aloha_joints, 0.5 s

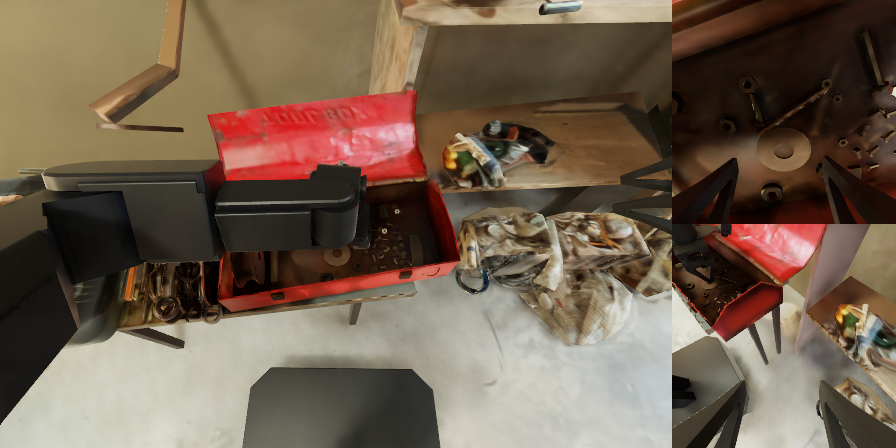R joints 6 61 -11 -94 -69 57 50, 459 -369 1041, 44 63 -64, 83 -56 0, 56. L joints 51 -14 -90 98 67 80 -74, 465 24 872, 1 1 -100, -8 -100 -1, 66. Torso joints 20. Base. Camera 217 24 1367, 50 0 -87, 1 -100 0
[0.896, -0.240, -1.563, 1.710, 1.169, 1.398, -1.284, 0.66, 0.100, 1.059, -0.185, -1.640, -1.205, 0.994, 0.865, 0.56, 0.020, 0.000, 0.000, 0.000]

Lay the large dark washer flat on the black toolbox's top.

[0.835, -0.228, -1.543, 1.651, 1.166, 1.347, -1.243, 0.66, 0.100, 1.059, -0.185, -1.640, -1.205, 0.994, 0.865, 0.56, 0.020, 0.000, 0.000, 0.002]
